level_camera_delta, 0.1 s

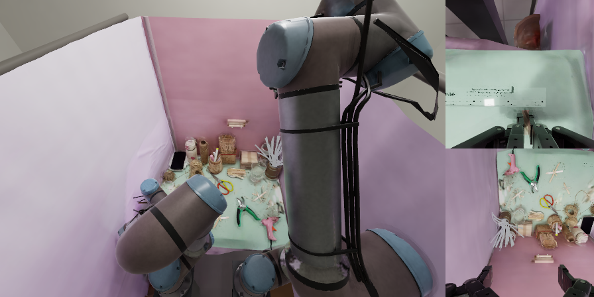R 213 267 493, 3 89 46, -100 1 5, 88. L -312 968 417, 0 100 0, -100 0 10, 9. Camera 987, 1 71 70, 100 -1 0

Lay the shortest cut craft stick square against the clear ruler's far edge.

L501502500500500500494
